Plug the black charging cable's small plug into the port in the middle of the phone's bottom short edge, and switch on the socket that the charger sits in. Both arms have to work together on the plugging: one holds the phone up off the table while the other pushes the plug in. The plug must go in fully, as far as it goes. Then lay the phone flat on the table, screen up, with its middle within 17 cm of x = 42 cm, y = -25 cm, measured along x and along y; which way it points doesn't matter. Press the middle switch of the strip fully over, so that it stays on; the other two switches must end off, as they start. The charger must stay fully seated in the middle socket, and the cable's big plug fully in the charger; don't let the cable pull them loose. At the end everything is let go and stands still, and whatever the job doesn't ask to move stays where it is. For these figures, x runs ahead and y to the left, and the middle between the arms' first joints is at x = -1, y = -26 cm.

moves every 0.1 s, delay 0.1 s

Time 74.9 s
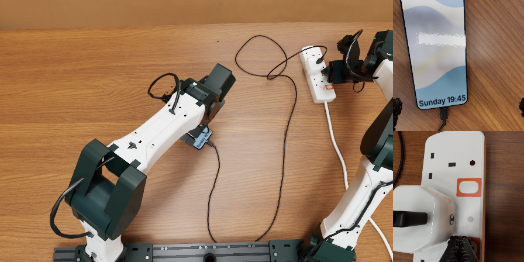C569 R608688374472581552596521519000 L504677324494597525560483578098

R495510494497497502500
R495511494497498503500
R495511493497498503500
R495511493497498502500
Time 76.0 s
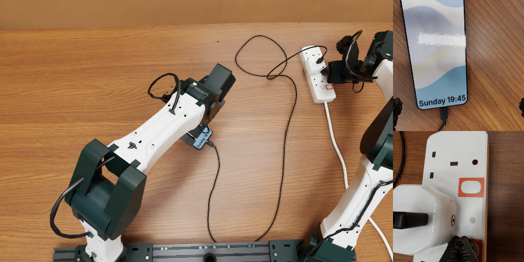C569 R607689374471580552596522520000 L504677324494597525560483578098

R497510493497499502500
R498510493497499501500
R498510493497499501500
R498510493497499501500
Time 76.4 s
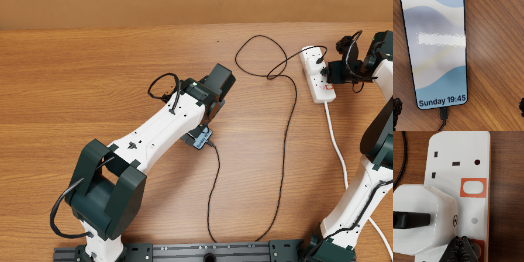C569 R607689374470580552595523520000 L504677324494597525560483578098

R498510493497500501500
R498510493496500501500
R498510493496500501500
R499510494497500501500
R499510494
R499510493496500501500
R498510493496500501500
R499510494497500501500
R499509495
R498510493497500501500
R498510493496500501500
R498510493496500501500
R499510494497500501500
R499511494497500501500
R498513492496500501500
R498514492495500501500
R498515491495500502500
R498515492495500501500
R498514493496500501500
R499514493496500501500
R499514492495500501500
R498514492495500501500
R499514493496500501500
R499514492496500501500
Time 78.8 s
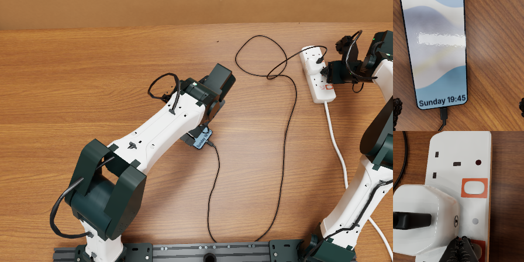C569 R607689374470580551595523521000 L504677324494597525560483578098

R499514492496500501500
R498515491495500501500
R498515491495500501500
R498515492495500501500
R498514492496500501500
R499514492496500501500
R498515491495500501500
R498515491495500501500
R499515492495500501500
R499514492496500501500
R499514492496500501500
R498514492496500501500
R498515491495500501500
R498515491495500501500
R498514491495500501500
R498515492495500501500
R499514492496500501500
R499514492496500501500
R499499493498500500500
R499484494500500499500
R500470491502500498500
R500456488504500498500
R503447479505500497500
R505443472506500497500
R505453472505499497540
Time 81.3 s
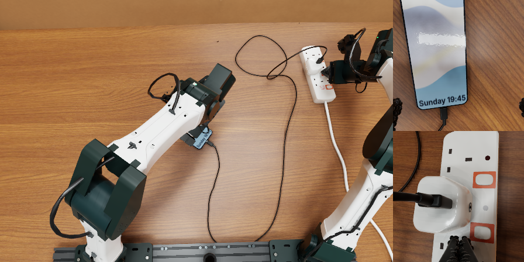C569 R605682370469581550595523521000 L504677324494597525560483578098

R507467475504500498540
R506478479502500499540
R504482482502500500530
R504480484503500500520
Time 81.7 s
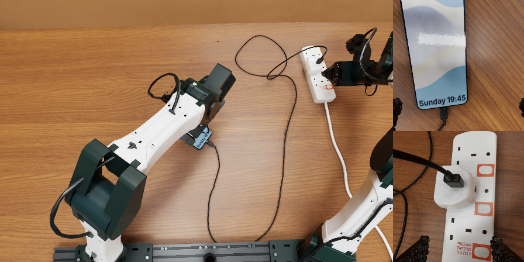C569 R606676364471581551595521521056 L504677324494597525560483578098

R504477485503500500506
R504476486504500500500
R503477486504500499500
R503480487503500499500
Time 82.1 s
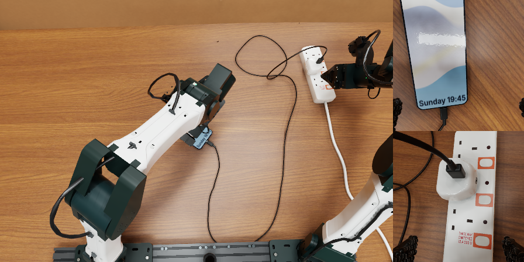C569 R607675361470581551595522521069 L504677324494597525560483578098

R503481491503500499500
R503483492503500500500
R503483492
R503483493503500500500
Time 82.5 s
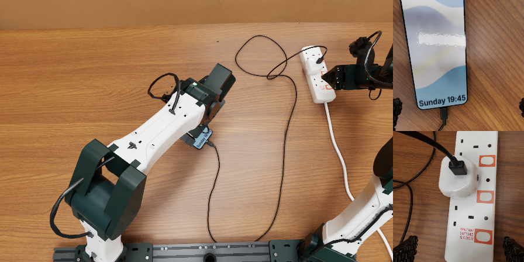C569 R607674361470580551595522522069 L504677324494597525560483578098

R503483493
R503483493503500500500
R503483493503500499500
R503483494503500499500
R503483494503501499500
R503483494503501500500
R503483494503501500500
R503483494503501500500
R503483494503501500500
R503483494503501500500
R503485495
